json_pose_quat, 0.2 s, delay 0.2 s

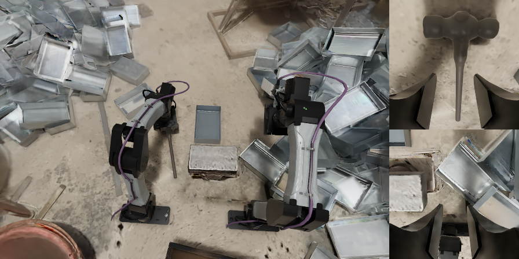R 257 -241 283, 48 0 -87, 0 -100 -1, 34. L 369 173 84, 29 11 -95, 24 -97 -4, 52. Camera -142 5 919, 52 3 -85, 6 -100 0
{"right": {"position": [0.257, -0.241, 0.283], "rotation": [0.003, -0.968, 0.002, -0.250], "gripper": 0.034}, "left": {"position": [0.369, 0.173, 0.084], "rotation": [0.037, -0.981, -0.117, -0.151], "gripper": 0.052}}

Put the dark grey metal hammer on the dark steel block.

{"right": {"position": [0.257, -0.241, 0.282], "gripper": 0.035}, "left": {"position": [0.365, 0.167, 0.089], "rotation": [0.025, -0.979, -0.120, -0.163], "gripper": 0.053}}
